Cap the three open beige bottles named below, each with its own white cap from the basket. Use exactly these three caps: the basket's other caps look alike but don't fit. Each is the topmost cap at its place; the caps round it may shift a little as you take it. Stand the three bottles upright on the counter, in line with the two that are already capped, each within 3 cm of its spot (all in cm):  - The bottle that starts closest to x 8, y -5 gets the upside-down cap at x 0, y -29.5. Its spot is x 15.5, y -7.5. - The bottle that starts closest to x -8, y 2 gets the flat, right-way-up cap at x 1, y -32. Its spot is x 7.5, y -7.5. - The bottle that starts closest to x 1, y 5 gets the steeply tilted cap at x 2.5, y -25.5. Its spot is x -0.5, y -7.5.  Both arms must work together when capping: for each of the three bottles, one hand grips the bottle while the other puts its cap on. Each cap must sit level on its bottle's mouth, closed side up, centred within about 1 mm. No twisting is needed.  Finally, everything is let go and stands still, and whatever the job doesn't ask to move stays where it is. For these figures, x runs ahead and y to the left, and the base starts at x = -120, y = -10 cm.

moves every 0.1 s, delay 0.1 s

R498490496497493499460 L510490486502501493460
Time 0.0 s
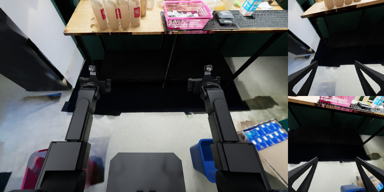C560 R576623353509551586599485499099e583602234 L438626351489552585599515504098e434603232

R496479492493485499460 L521478474504502485460
R503463492495483497461 L525470464505502482467
R506461492496483496482 L527472463505502481487
R499463492496482498500 L526468466506502481500
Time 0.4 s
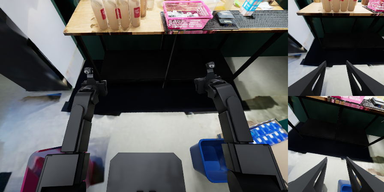C560 R575619348493561579597486519047e592599235 L445619342502549587600495501052e437604223

R500461495496483497500 L525468465506502482500
R501460496497483496500 L525469464505502482500
R499461496497482497500 L525470463505502482500
R498465494495482497500 L524469464505502482500
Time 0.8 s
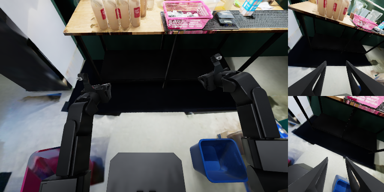C560 R573608344474569568589489545045e604593238 L456608329517540590595469495052e443604210

R500465494495483497500 L524470464505502482500
R499465494496482497500 L524470464505502483500
R499467493495482496500 L524471464504502482500e508490464
R500469494494483496500 L523470464505502482500e504488465
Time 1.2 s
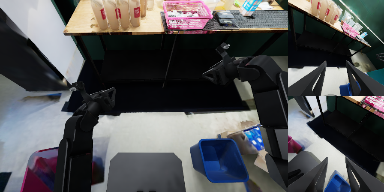C560 R571595340459575552574494567045e615583246 L466597316530528591584446489052e450602196

R501471494494483497500e534456523 L528471463505504483500
R503473494493483497500e536450523 L526472463504503482500
R508476492493483494500 L527471464504503481500e505484465
R505485498497491497500 L517481478502502489500e498490480
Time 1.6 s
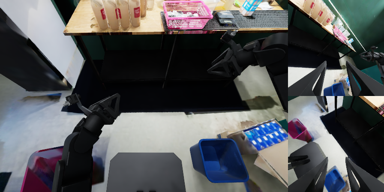C560 R569583336449580532553500585045e625569254 L476586302538512592567428482052e452597183

R502497502e506489505 L508493490
R503503499e505493500 L499498499
R506503498
R505501500
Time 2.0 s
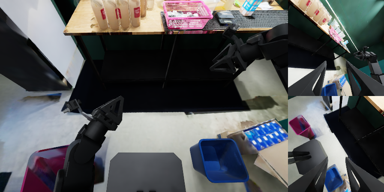C560 R568581336448581528548500588045e628564258 L480583298541508591561423480052e453595179

R504501500
R503501500
R503501500
hold
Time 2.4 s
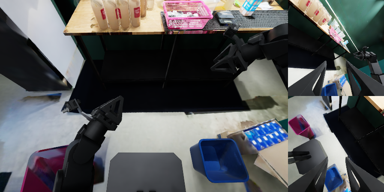C560 R569581336449581528549500587045e628563257 L479582298541508591561424480052e453595179

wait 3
B505499501
B510498501
B514497501
B518496502
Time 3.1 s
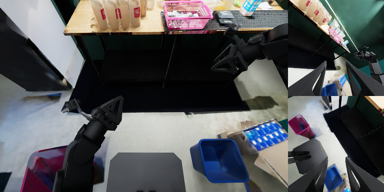C560 R569581336449581528549500587045e628563258 L479582299541508591561424480052e453595179

B520495502
B520495502
B520494502
B520494502
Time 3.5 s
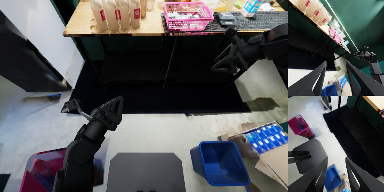C560 R568585333450582529550500586045e625567253 L477586297542508590561424478052e448599178

B520494502
B520495501
B520495501
B520495501
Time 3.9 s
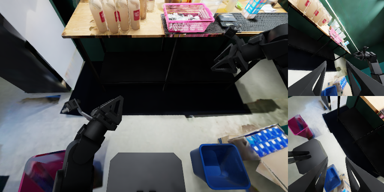C559 R570582336450582528550500587045e628564257 L480584299541508591561424479052e452596180

B520495502
B520495502
B520495502
B520495502
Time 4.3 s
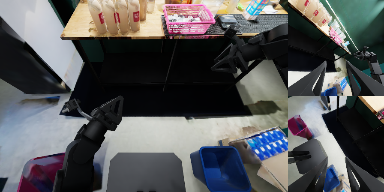C560 R570586332449582528549500587045e629568253 L480588294541508591561424479052e452600175

B519495502
B519494502
B519494502
B520494502
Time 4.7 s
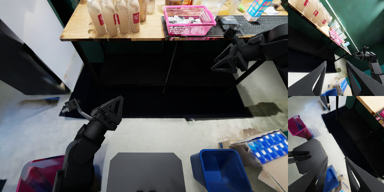C560 R570584334450582529550500587045e628566255 L479586298542508590561424479052e451598179

B520495502
B520495502
B520495501
B520495501
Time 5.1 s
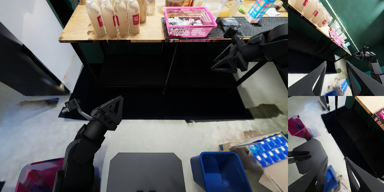C559 R570582337450582528549500587045e629564258 L480583300541508591561424479052e452596181

B520495502
B520495502
B520495502
B520494502
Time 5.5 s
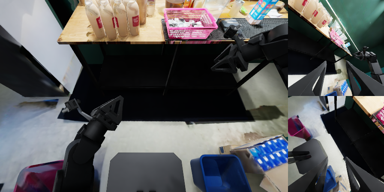C561 R567585333450582529551500586045e624568253 L476587297543508590561424478052e446599179

B520494502
B520494502
B520495502
B520495501
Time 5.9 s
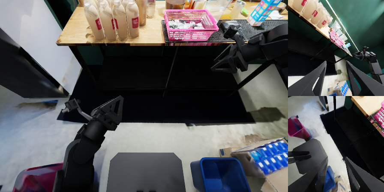C560 R569581331450582529550500587045e627563251 L478583294542508590561424479052e450595175

B519495501
B519495502
B519495502
B520495502
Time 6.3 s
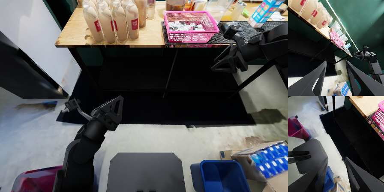C560 R573579334450582529550500586045e630561254 L482581298542508590561424478052e453593179

B520495502
B520494502
B520494502
B520494502
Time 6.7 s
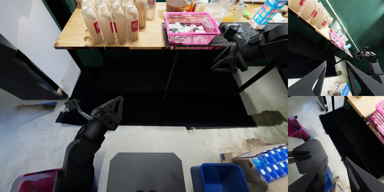C560 R569586336450582529550500587045e627568257 L478587300542508590561424479052e450599181

B520495502
B520495501
B520495502
B520495502
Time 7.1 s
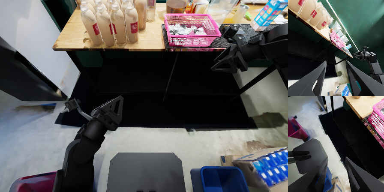C560 R568584333450582529550500587045e626566254 L478586297542508590561424479052e449598178

B520495502
B520495502
B520494502
B520494501
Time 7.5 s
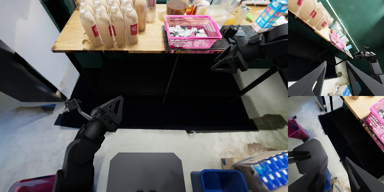C560 R565584333450582529550500586045e622566254 L474586297542508590561424478052e445598178

B520494501
B520495502
B519495502
B519495502
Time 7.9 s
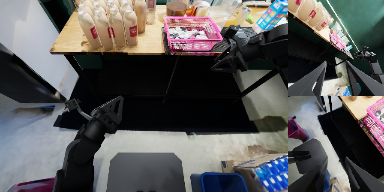C560 R571586335450582529551500586045e629568255 L481588299543508590561424478052e451600180

B519495502
B520495502
B520495502
B520494502
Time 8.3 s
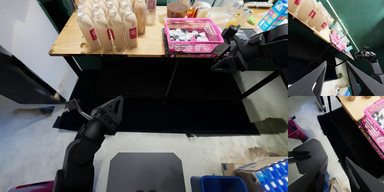C560 R571587333450582529550500586045e629569254 L481588297542508590561424479052e452600178

B520494502
B520494501
B520495501
B520495502
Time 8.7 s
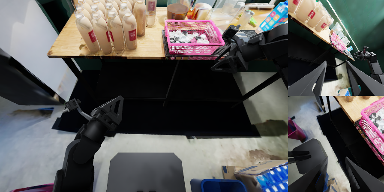C559 R570585334450582529550500586045e628567254 L479586298542508590561424478052e450599179

B520495502
B520495502
B520495502
B520495502
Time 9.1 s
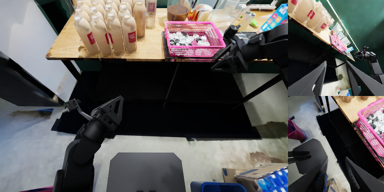C560 R567584334450582529550500587045e625566255 L477585298542508590561424479052e449598179

B519495502
B519494502
B519494501
B520494501
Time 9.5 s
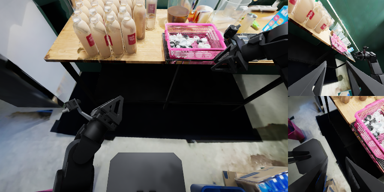C559 R570583335450582529550500587045e628565256 L480585298542508590561424479052e452597179

B520495502
B520495502
B520495502
B520495502
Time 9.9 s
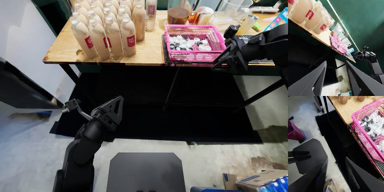C560 R569583333450582529550500586045e627565253 L479585297542508590561424478052e450597178

B520494502
B520494502
B520494502
B520495502
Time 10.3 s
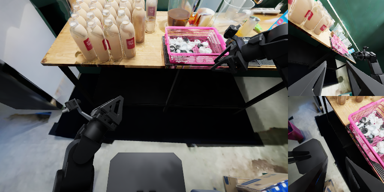C560 R571583332450582529550500586045e629565252 L481584296542508590561424479052e452596177

B520495501
B520495501
B520495502
B519495502
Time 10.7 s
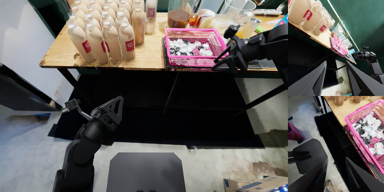C559 R570583336450582529550500586045e628565256 L479585300542508590561424478052e450597181

B519495502
B519495502
B520494502
B520494502
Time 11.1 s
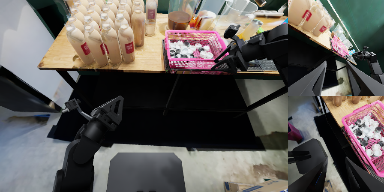C560 R569585335450582529550500587045e627567255 L478586298542508590561424479052e450599180

B520494502
B520494501
B520495501
B520495502
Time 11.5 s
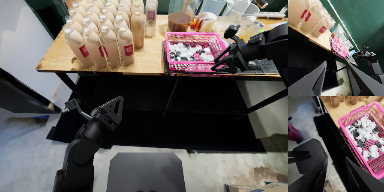C560 R565582335450582529550500586045e623564255 L474583299542508590561424478052e445595180

B520495502
B520495502
B520495502
B520495502
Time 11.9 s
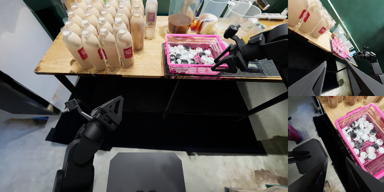C559 R569584339450582529550500587045e627567260 L478586302542508590561424479052e450598183

B520495502
B519494502
B519494502
B519494501
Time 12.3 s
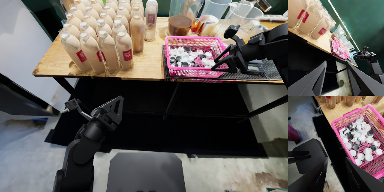C560 R569584334450582529550500587045e627566255 L479586298542508590561424479052e450598179

B520495502
B520495502
B520495502
B520495502
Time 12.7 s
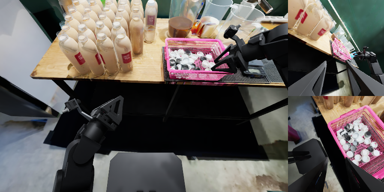C560 R569585333450582529550500587045e627567254 L479586297542508590561424479052e450598178

B520494502
B520494502
B520494501
B520495501
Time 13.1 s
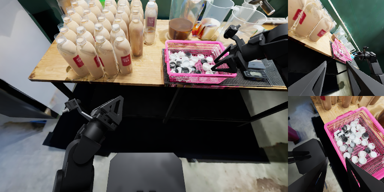C560 R569581335450582529551500586045e626563255 L478583299543508590561424478052e449595180

B520495502
B520495502
B519495502
B519495502
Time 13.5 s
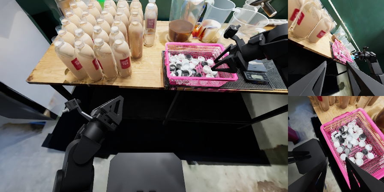C560 R572585334450582529551500586045e629567254 L481587298543508590561424478052e452599180

B519495502
B520495502
B520494502
B520494501
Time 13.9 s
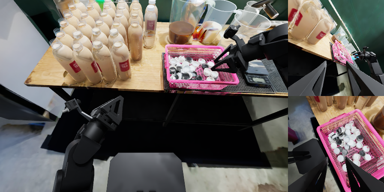C560 R569585334450582529551500586045e627567254 L478587298542508590561424478052e449599179

B520494501
B520494502
B520495502
B520495502
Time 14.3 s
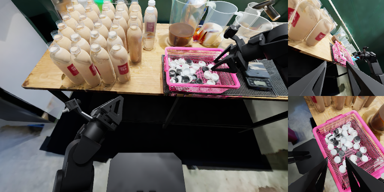C560 R568583334450582529550500587045e626565255 L478585298542508590561424479052e450597179

B520495502
B520495502
B519495502
B519495502
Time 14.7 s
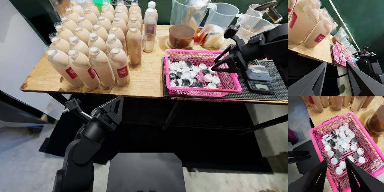C560 R565587330450582529550500587045e623569251 L474588293542508590561424479052e446600174

B519494502
B515495501
B510497500
B506498500
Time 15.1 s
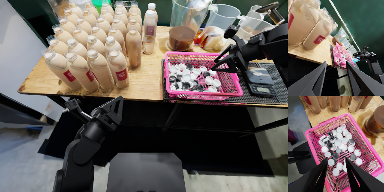C559 R575580335449582528549500587045e633562256 L484581298541508591561424479052e457593179

hold
hold
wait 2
R498505502501497498500 L503499501499502496500
R496509503502493496500 L505497502497505493500
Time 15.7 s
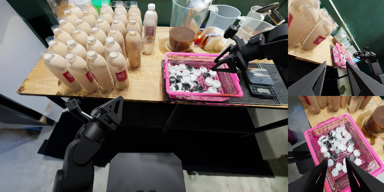C560 R573584335450582529550500587045e630566256 L483586299543509590560423478052e452598181

R493515507502490494500e502486516 L508494503495509490500e482507515
R490517510503487494500e501483521 L508489506496511488500e478509521
R494520508503485491500 L510485507498512489500
R499520510503488491500 L510487507496511487500
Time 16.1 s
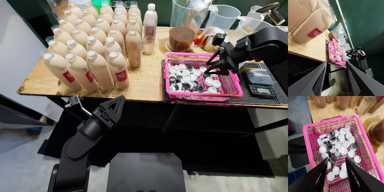C560 R569590336452584524533492594045e630563261 L486585299556509583544413480052e448600185

R493519511504488493500 L509488507496511487500
R483519510504485495500e486502523 L508488507496511488500
R482521510503485495500e484503523 L506491508495510488500
R487520511503486493500 L506491508496510488500e491507523
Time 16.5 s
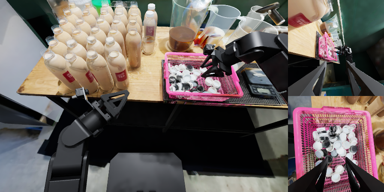C560 R568598338458588520512483598045e626563267 L491580300570502571521404482052e446603192

R484520510502489495500 L505494508496509489500e491506521
R483519509502491497500 L505498507496508492500
R487514507502494499500 L504499506496506494500
R489509506501497501500e495499508 L502499506498504496500
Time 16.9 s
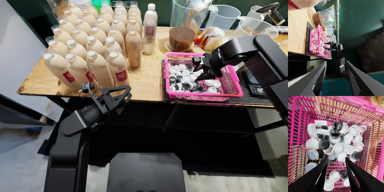C560 R564607341463592517494480598045e620565273 L494577301578494562504401486052e445605199

R494505503e501494505 L500500505
R500503500 L499502505
R504499502 L498502504
R504498502 L498501504
